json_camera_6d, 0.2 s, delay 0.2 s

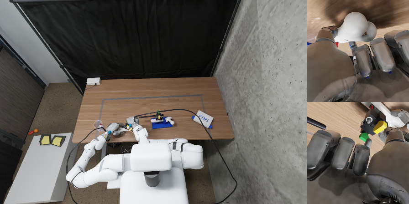R -213 202 1368, -18 49 85, -1 87 -50, 33, tips -63 -141 233, -60 -183 233, -30 -144 134, -9 -147 131, 10 -154 123. L -271 256 1473, 52 36 77, -8 -88 46, 25, tips -60 151 223, -61 188 225, -30 153 127, -9 155 123, 10 161 115. Camera 1392, -1 -54 -84
{"right": {"position": [-0.213, 0.202, 1.368], "rotation": [0.983, 0.096, 0.155, -0.006, 0.866, -0.500], "gripper": 0.033, "thumb": [-0.063, -0.141, 0.233], "index": [-0.060, -0.183, 0.233], "middle": [-0.030, -0.144, 0.134], "ring": [-0.009, -0.147, 0.131], "little": [0.010, -0.154, 0.123]}, "left": {"position": [-0.271, 0.256, 1.473], "rotation": [-0.850, 0.298, 0.434, -0.076, -0.885, 0.460], "gripper": 0.025, "thumb": [-0.060, 0.151, 0.223], "index": [-0.061, 0.188, 0.225], "middle": [-0.030, 0.153, 0.127], "ring": [-0.009, 0.155, 0.123], "little": [0.010, 0.161, 0.115]}}

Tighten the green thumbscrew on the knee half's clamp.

{"right": {"position": [-0.183, 0.176, 1.352], "rotation": [0.968, -0.134, 0.211, 0.205, 0.909, -0.362], "gripper": 0.035, "thumb": [-0.063, -0.142, 0.233], "index": [-0.059, -0.182, 0.233], "middle": [-0.030, -0.144, 0.134], "ring": [-0.009, -0.147, 0.131], "little": [0.010, -0.154, 0.122]}, "left": {"position": [-0.271, 0.256, 1.473], "rotation": [-0.850, 0.299, 0.433, -0.077, -0.885, 0.458], "gripper": 0.000, "thumb": [-0.060, 0.151, 0.223], "index": [-0.060, 0.188, 0.225], "middle": [-0.030, 0.153, 0.127], "ring": [-0.009, 0.155, 0.123], "little": [0.010, 0.161, 0.115]}}
